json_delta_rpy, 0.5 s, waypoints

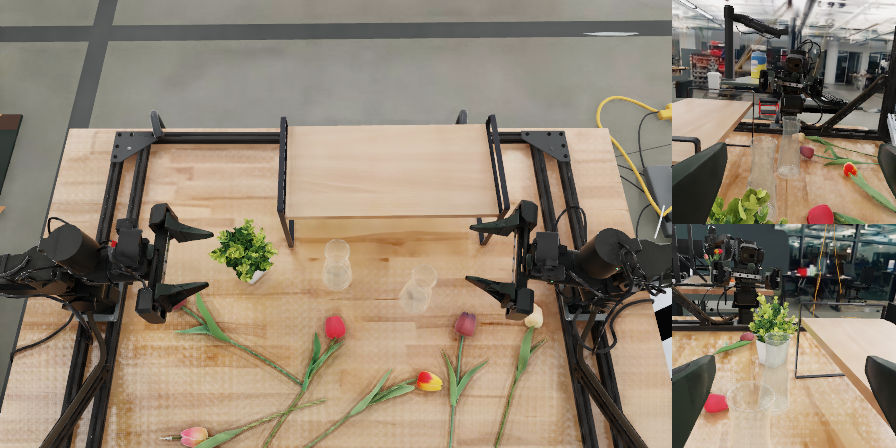R 18 -214 204, 17 98 0, 98 -17 6, 81. L 5 218 213, 3 -99 10, -100 -2 6, 81. Camera -300 10 1014, 42 0 -91, 0 -100 0

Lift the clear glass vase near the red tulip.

{"left": {"position": {"x": 4.9, "y": -20.3, "z": 10.4}, "rotation": {"roll": 13.9, "pitch": 12.0, "yaw": 7.1}, "grip": 0.94}}
